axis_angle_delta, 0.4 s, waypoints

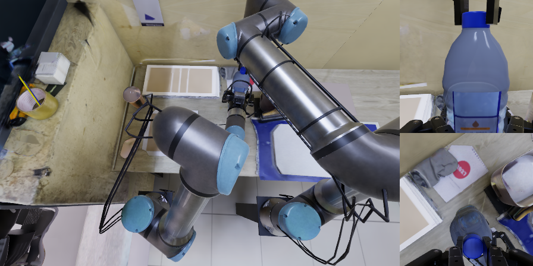R 569 -100 276, -7 -3 -100, -57 -82 6, 30. L 554 -102 151, 93 -16 -34, -15 -99 4, 68. Camera 51 46 894, 35 4 -94, 4 -100 -2

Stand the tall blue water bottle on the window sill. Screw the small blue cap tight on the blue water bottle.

right position: 0.0 0.0 0.0; rotation: -0.11 -0.07 0.99 0.6; gripper: 0.6
left position: 0.0 0.0 0.0; rotation: -0.50 -0.86 -0.08 0.1; gripper: 2.8
